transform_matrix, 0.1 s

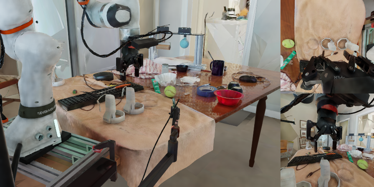R 360 -172 173, 0 0 -100, -97 23 0, 76. Camera -578 -729 492, 83 45 -34, 48 -88 0
matrix: -0.234 -0.972 0.001 0.360 -0.972 0.234 -0.002 -0.172 0.002 -0.002 -1.000 0.173; gripper: 0.076

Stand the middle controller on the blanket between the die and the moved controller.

matrix: -0.229 -0.974 -0.001 0.359 -0.974 0.229 0.003 -0.169 -0.002 0.002 -1.000 0.156; gripper: 0.075
